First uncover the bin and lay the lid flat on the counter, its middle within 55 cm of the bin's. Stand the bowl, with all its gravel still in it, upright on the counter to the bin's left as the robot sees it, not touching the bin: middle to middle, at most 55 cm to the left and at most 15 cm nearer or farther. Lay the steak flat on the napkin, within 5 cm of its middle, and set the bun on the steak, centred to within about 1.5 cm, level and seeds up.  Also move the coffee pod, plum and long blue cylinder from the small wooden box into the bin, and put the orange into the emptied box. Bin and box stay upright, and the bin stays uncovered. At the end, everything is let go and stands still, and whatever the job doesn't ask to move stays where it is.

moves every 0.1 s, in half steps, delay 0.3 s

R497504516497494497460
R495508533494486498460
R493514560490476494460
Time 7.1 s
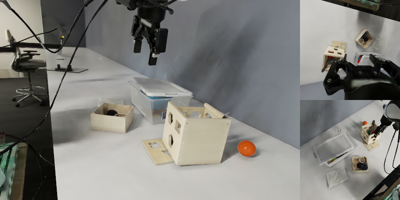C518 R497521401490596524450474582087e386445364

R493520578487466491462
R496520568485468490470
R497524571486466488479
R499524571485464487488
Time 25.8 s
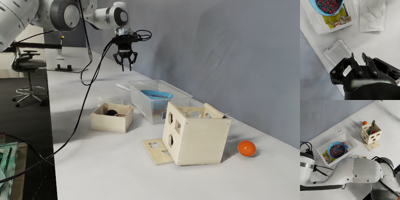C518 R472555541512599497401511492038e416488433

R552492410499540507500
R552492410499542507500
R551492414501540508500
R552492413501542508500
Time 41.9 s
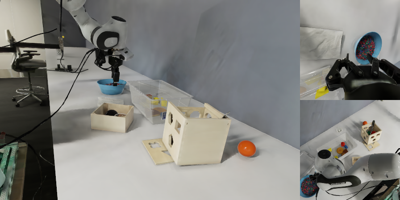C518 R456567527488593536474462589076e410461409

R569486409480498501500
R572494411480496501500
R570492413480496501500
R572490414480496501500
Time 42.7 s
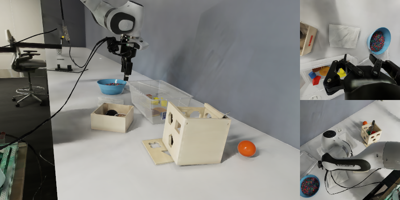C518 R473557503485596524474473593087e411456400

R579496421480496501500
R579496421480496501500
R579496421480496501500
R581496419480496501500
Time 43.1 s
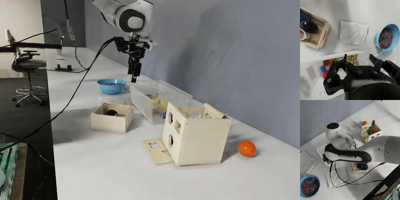C518 R483557492483597518473478594087e414457399

R581496419480496501500
R579494421482496503500
R571494427482496503500
R562494437483496501500
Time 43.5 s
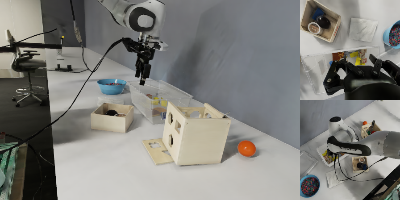C518 R493558482482598512472483595087e417459399

R553492448483498501500
R545492454486498501500
R538490459486498501500
R536490462487498499500
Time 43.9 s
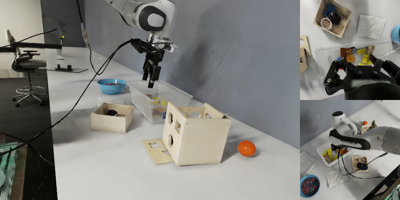C518 R502558473481598508471487595087e421461399

R531488464487498499500
R530488465487498499500
R527488465489498501500
R529490464489500501500
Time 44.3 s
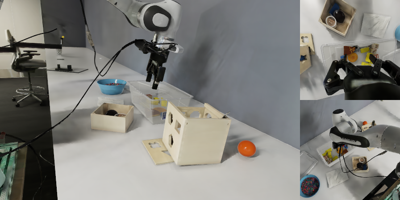C518 R505559470480598506470489595087e424462399

R527490465489500501500
R523490470489500501500
R519488475489500501500
R516488479490500499500
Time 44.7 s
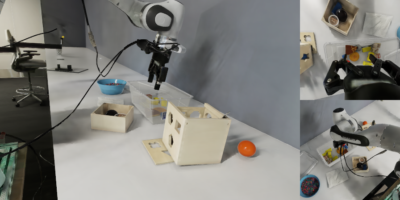C518 R507559468480598504470490595087e425463400

R514488481490500499500
R513488479490500499500
R513488479490500499500
R512490484490500499500
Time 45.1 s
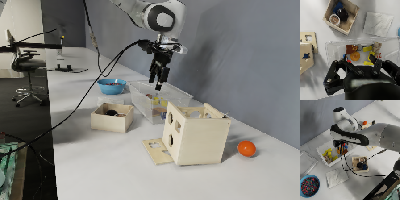C518 R508559467479598504470490595087e426464400

R509492489493500499500
R504498495
hold
hold
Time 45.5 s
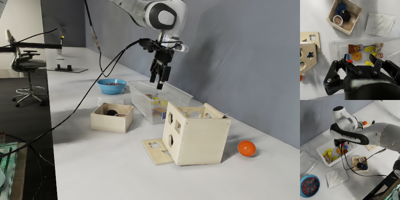C518 R510557464480598500469493595087e426464400

hold
hold
hold
hold
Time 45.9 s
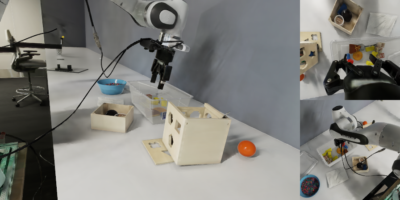C518 R510558464480598499469494595087e427465400

hold
hold
hold
hold
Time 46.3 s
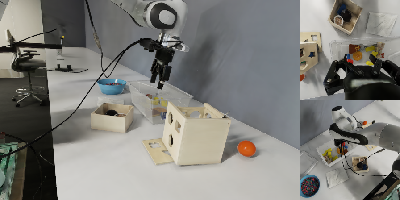C518 R510558464480598499469495595087e426465401

hold
R494516500
R490532499501502498500
R484562500503502497500
R482586500502502494500
R479588500504502493500
R477594499504502495500
R477590499504502495500
R480582499
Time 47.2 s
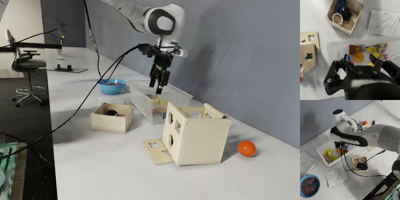C518 R509565464481598499470495595087e426465401

R483570501
R486558504
R489548506
R491542508505502497500
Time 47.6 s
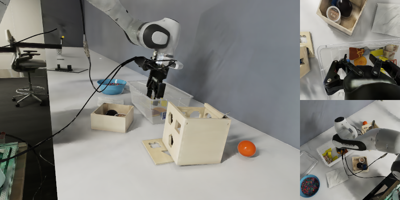C518 R506577463482598498470496595087e426465402

R491536508507502498500
R491532508
R491530508
R491528508
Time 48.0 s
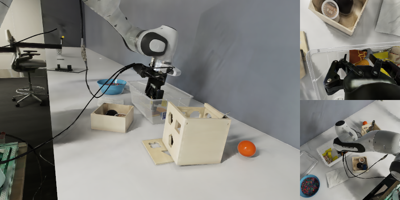C518 R505583463483598498470496595087e427467403

R489530509
R491526511
R491520511
R492514512506502500500
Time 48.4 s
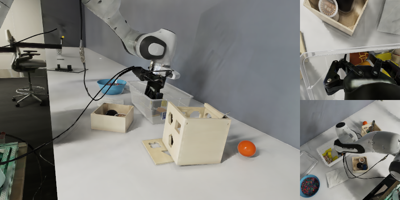C518 R505586462483599498470497595087e427467403

R494510510506502500500
R494510510506502500500
R494510510506502500500
R493508508
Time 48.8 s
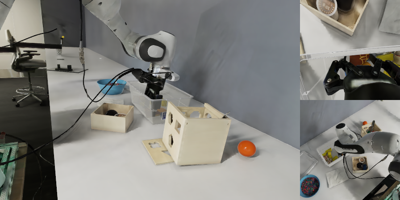C518 R504588462483599498470497595087e428467404

R495506506
R497502503
hold
hold
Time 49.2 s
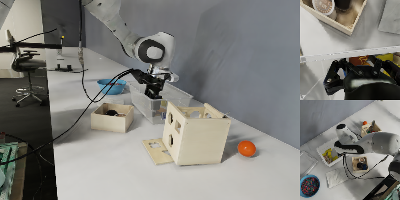C518 R504589463484599499471496595087e428467404

hold
hold
R501498498502500501460
R501498498502498501460
R501498498502498501460
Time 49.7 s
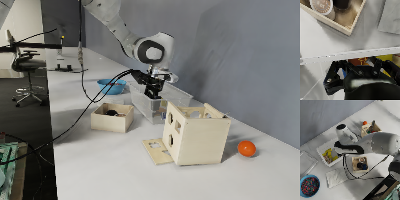C518 R504589464484599500471495596087e428467404

R501498498500498500460
R498498499500498500460
R498498499500498500460
R504476498
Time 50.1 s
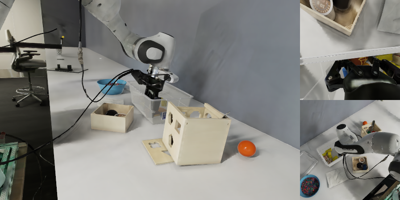C518 R504589464483599501471494596075e428467404

R507456498
R513412498
R518374497
R521344494
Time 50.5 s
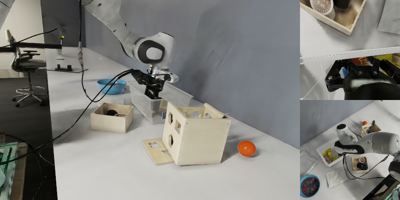C518 R504589464484599501471494595075e427467403

R523330491
R489348504493504502490
R455372519492506503490
R427422529488510505490
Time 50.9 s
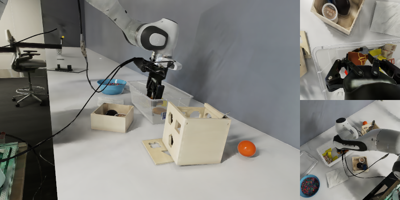C518 R506576465484599503471493595075e425464401

R411460539486512504490
R405486539486514504490
R424500524487512502490
R423502515487514502490
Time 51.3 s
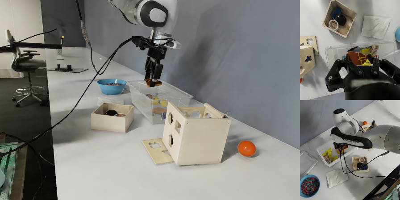C518 R501555469482598504471491595075e420460398

R422498514487514502490
R412494519489516501490
R426492515489514501490
R421492518490514499490
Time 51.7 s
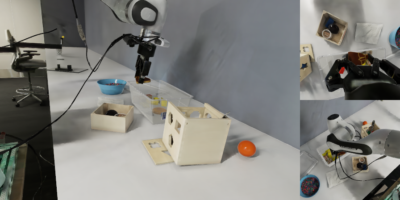C518 R490555476479598501475493597075e416458399

R419496520490514499490
R412498525489514501490
R428498519492512501490
R428508519492514501490
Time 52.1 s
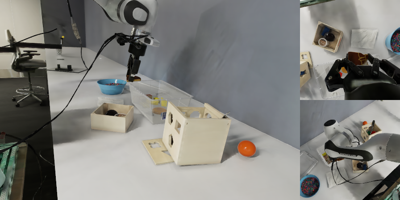C518 R479554480478597499479496598075e413457399

R426518521492514501490
R420526526493516502490
R435522523494514500490
R439538521496514499490
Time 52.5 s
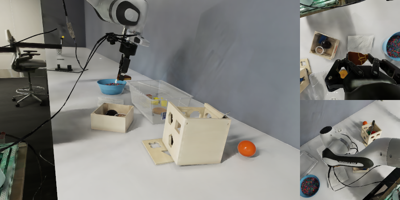C518 R468555485476597497481498598075e410456399

R446552519496514499490
R446566519496514499490
R457556516496512499490
R467568514496512499490
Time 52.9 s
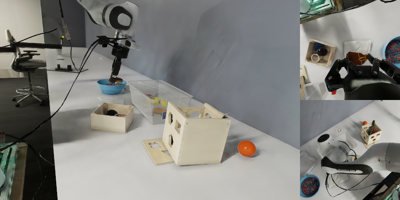C518 R459559488475597496484500599075e408455400

R478578513497510500490
R484584510497510500490
R488580508496510499490
R491570508496508499490
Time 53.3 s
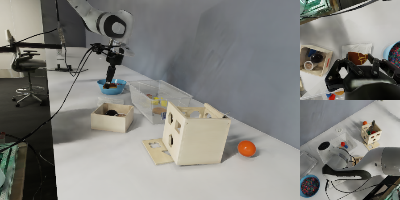C518 R452567491474597496486501599075e408456402

R493556508496508499490
R495546509498506499490
R498538509498506499490
R496532507498506499490
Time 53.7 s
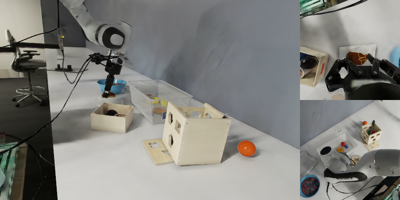C518 R451579491474596496488501599075e410459406

R496528507498506499490
R496526507
R498526506
R496526505
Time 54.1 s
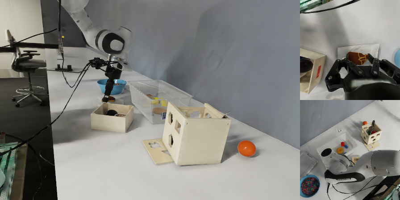C518 R451584491474596496489501599075e411460407

R496522505
R496516505
R495510506
R496508507
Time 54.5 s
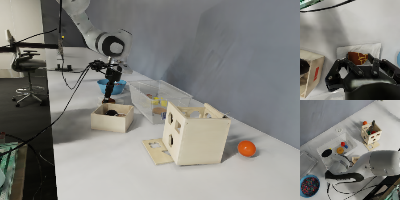C518 R451587491474596496489501599075e412461408

R496506507
R498506506
R500506503
R502504501
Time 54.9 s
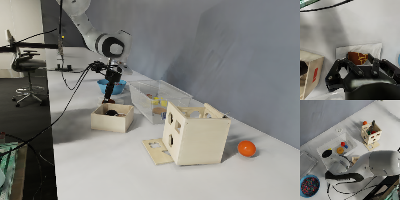C518 R450588492474596496489501599075e412461409

R504502498
R504500498
R504498498
hold
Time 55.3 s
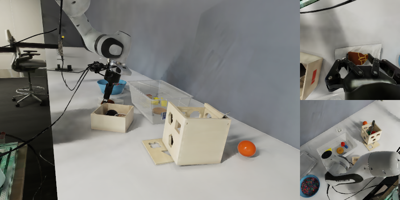C518 R449589492474596496491502600075e412462409

hold
hold
hold
R500498503500500500514
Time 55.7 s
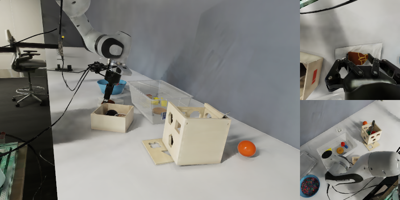C518 R450589492474597496491502600075e412462409

R502496501500500500512
R502496501500500500512
R500498500500500500508
R506480500
R508464499
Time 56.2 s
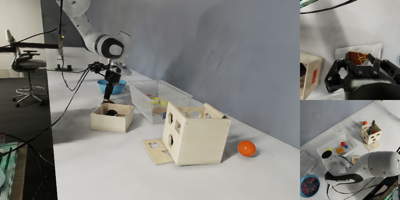C518 R450589492474597496491502600083e412462410

R518424500
R523392498
R534364495
R543352490
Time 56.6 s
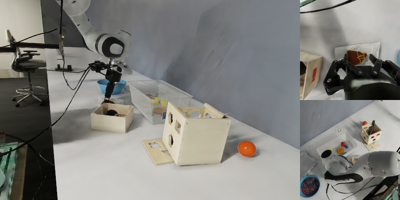C518 R451588493475597497491501600087e412462409

R569368478495504496500
R593388466497510492500
R605430456496512489500
R604464453496514489500
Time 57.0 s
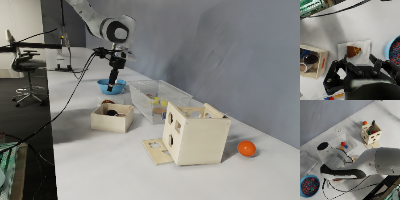C518 R456569495475597498492500600087e410459406

R599486453494512489500
R595498455494512489500
R596502459494512489500
R598506463495514488500
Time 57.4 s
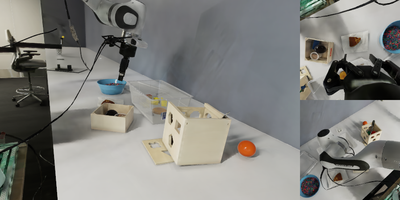C518 R469558492479598501498499600087e411457402

R604508466496514486500
R607510468496514486500
R607510468496514486500
R608510470495514485500
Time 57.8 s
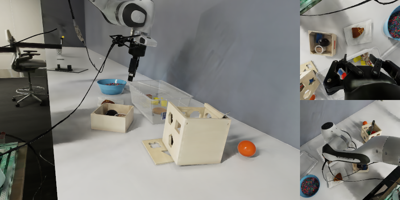C518 R482556485484599501505500600087e413458402

R604510471495514485500
R595510473495512488500
R579508479496510489500
R570508481495508490500
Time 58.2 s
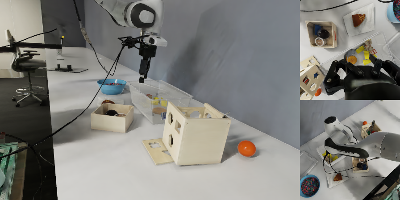C518 R498556480491600502514500599087e417460402

R561508484497506492500
R554508486497504492500
R547508488495504493500
R542508489495502493500
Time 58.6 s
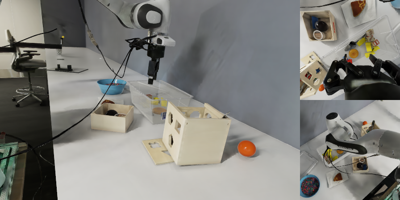C518 R508557477495600502520499598087e420462403

R539508489497502495500
R536508489497502495500
R536508486497502495500
R535508488497502495500
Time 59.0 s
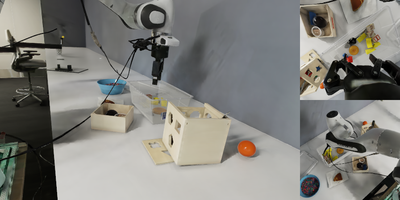C518 R512557476497600501522499598087e421463404

R528508490495502496500
R523508491
R519508493
R518508492
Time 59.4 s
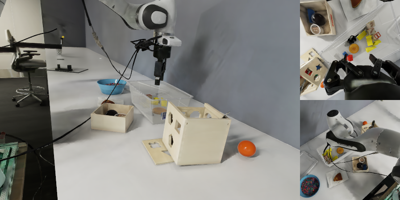C518 R515557475498600502523499597087e422464404

R516506490
R516506490
R512506492
R508504497
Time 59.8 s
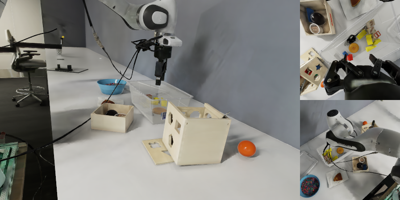C518 R516557475499600501524499597087e423464404

R502502501
R497500503
R495498503
R494498500
